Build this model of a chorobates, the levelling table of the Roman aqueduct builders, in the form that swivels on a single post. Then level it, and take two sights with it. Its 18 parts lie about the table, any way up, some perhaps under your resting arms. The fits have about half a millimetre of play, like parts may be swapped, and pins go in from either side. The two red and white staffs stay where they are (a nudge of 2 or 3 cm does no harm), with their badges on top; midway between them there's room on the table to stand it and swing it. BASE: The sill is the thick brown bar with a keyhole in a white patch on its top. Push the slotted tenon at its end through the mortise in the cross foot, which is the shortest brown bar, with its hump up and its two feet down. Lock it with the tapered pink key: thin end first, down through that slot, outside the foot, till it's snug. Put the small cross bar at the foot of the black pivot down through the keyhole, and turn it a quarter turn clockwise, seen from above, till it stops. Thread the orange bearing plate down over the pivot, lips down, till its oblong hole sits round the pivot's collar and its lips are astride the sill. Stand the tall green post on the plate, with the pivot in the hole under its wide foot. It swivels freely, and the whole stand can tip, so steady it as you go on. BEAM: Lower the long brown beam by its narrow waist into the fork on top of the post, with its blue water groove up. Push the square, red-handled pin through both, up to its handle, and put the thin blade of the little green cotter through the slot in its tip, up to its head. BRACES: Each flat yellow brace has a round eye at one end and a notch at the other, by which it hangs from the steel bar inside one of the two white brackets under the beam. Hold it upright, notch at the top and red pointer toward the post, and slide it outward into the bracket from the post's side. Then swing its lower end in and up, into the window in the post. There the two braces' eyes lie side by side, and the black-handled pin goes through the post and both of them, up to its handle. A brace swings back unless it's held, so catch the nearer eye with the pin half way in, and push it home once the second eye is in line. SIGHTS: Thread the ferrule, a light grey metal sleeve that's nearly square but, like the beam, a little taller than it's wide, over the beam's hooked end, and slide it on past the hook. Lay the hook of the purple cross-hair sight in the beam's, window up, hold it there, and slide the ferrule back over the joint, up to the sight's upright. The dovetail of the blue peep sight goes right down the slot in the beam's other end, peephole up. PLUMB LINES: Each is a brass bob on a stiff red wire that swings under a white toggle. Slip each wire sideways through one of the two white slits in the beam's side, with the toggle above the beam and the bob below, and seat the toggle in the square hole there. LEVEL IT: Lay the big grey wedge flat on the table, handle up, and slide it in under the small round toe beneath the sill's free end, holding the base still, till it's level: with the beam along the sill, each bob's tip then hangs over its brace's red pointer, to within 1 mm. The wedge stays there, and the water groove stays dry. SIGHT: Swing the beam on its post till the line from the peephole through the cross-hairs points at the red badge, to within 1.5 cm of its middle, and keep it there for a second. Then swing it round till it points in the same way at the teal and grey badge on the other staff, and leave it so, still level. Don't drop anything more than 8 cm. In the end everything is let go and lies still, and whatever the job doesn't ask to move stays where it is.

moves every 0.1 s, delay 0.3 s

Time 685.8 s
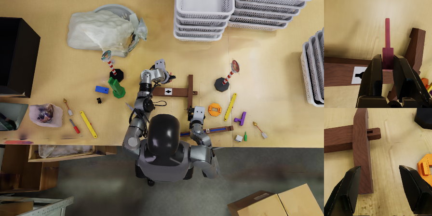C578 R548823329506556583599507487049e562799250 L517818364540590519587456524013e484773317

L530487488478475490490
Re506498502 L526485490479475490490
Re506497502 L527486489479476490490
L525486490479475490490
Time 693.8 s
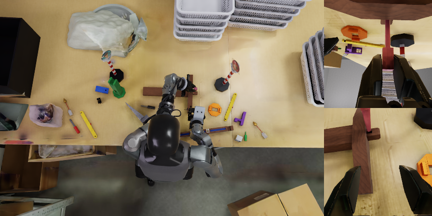C578 R549823329507556583599507487049e565798251 L548813348571571497504501600013e505772305

L502497500503503501490
L502497500502503501490
L502497500502502501490
L503498499502502502490
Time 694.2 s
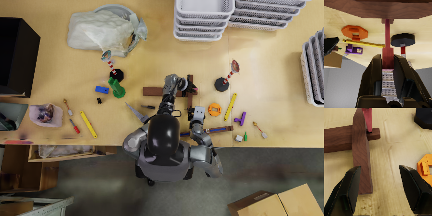C578 R549823329507556583599507487049e565798251 L548813348571571497504500600013e505772305

L503498500503502502490
L503497499503503501490
L503497499503503501490
L503497499503503501490
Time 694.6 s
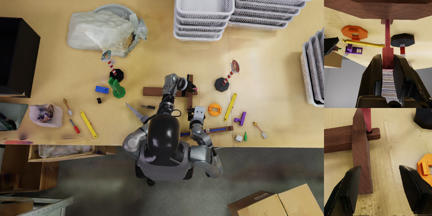C578 R549823329507556583599507487049e565798251 L548814348571571497504501600013e505772305

L503497500502502501490
L503497500502503501490
L503497499502503501490
L502497499503503501490
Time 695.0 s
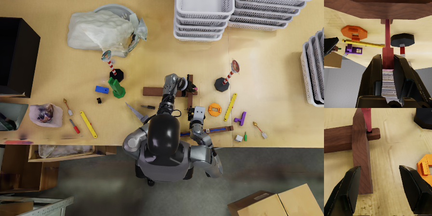C578 R549823329507556583599507487049e565798251 L548813348571571497504500600013e505772305

L502497499503502502490
L503497500503502501490
L502497500502502501490
L502497500502502501490
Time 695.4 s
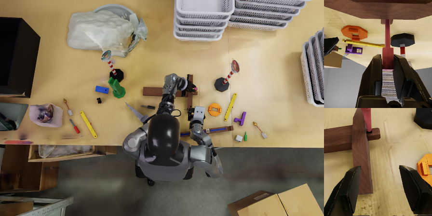C578 R549823329507556583599507487049e565798251 L548813348571571497504500600013e505772306

L502497500502502502490
L502499500502503502490
L502501500503503501490
L503503499503503501490
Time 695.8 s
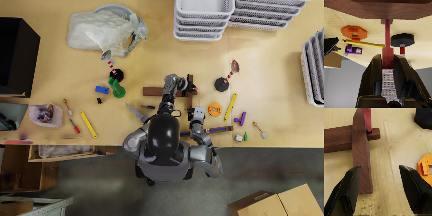C578 R549823329507556583599507487049e565798251 L548814348571571497504500600013e505772305

L503504499503502501490
L504501499503503501490
L503499499503503501490
L504497499503503501490
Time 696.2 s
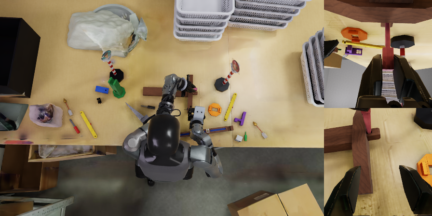C578 R549823329507556583599507487049e565798251 L548815349571571497504501600013e504773306

L502497500502503501490
L503497499502503501490
L503498499502503501490
L503498500502502501490
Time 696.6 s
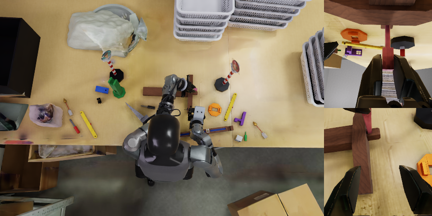C578 R549823329507556583599507487049e565798251 L548815349571571497504500600013e504773306

L503497499502503501490
L502497499502502502490
L502497499503502502490
L502497500503502501490
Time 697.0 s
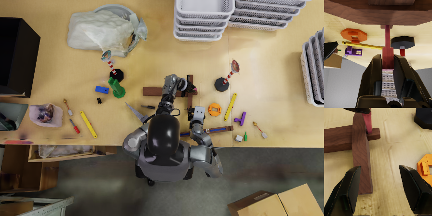C578 R549823329507556583599507487049e565798251 L548815349571571497504500600013e504773306

L503497500503503501490
L503497500502503501490
L503497500502503501490
L502497499502502501490
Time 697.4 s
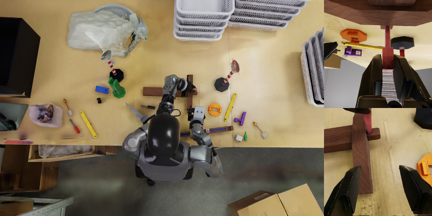C578 R549823329507556583599507487049e565798251 L548816349570571497503500600013e504773306

L503497499503502501490
L502497500503502501490
L503501500503503501490
L503505499502503501490
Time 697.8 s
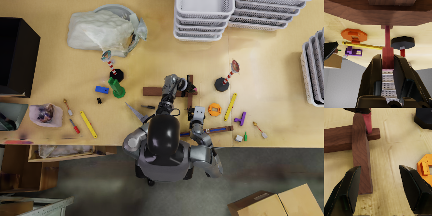C578 R549823329507556583599507487049e565798251 L548816348570571497504500600013e504773306

L503508499502503501490
L503508499502503501490
L503508499503503501490
L503508499503503501490
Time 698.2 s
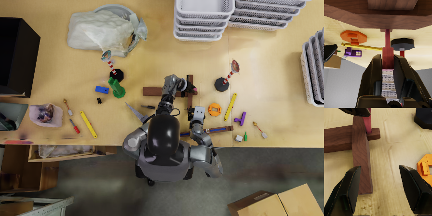C578 R549823329507556583599507487049e565798251 L548817349571571497503501600013e503774306

L503508499503503501490
L504507498502503501490
L503506499502503502490
L503505498502502502490
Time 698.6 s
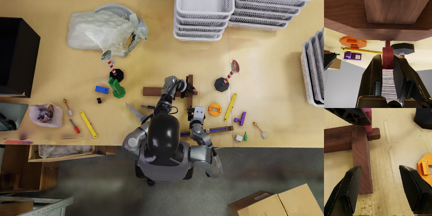C578 R549823329507556583599507487049e565798251 L547821349571571497504500600013e501775308

L502505498
L501500499
L502495498
L502496498
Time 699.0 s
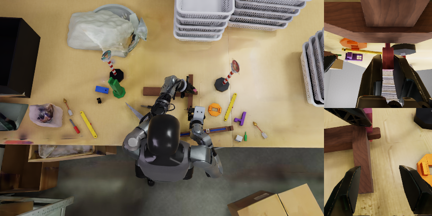C578 R549823329507556583599507487049e565798251 L548821349571570496506500600013e498775309

L501496499
L502496498502503501490
L502497499502503501490
L503496499502503501490
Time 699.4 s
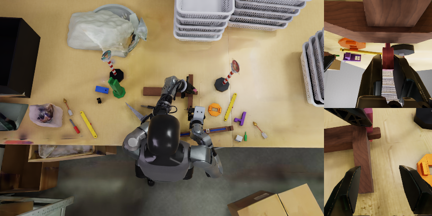C578 R549823329507556583599507487049e565798251 L548821349570571498503500600013e501775308

L503497498502503501490
L503497499502502501490
L503496500502503501490
L503496499502503501490
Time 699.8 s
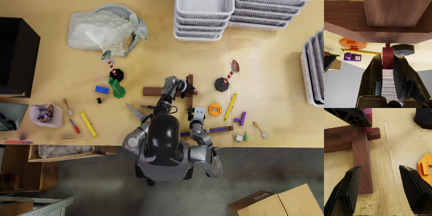C578 R549823329507556583599507487049e565798251 L548821349570571498504500600013e501775308

L502497499502503501490
L502496500502502501490
L503496499502503501490
L503496499502503501490
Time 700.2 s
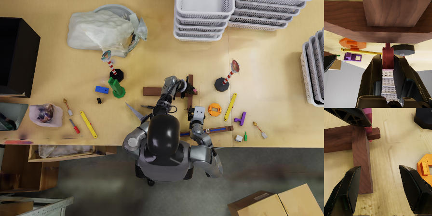C578 R549823329507556583599507487049e565798251 L548821349570571497504500600013e500775308

L502498499501502500526
L500499500501500500526
L501499500501501500519
hold
L503498498501503501500
